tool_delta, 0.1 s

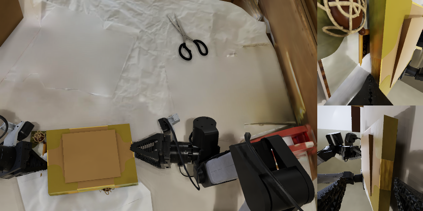R 70 802 261, -97 23 7, 23 97 5, 70. L -167 826 219, 74 67 6, 66 -75 9, 0. Camera 857, 14 89 44, 99 -16 0

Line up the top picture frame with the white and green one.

R501503504500501501501 L500504498500500500500
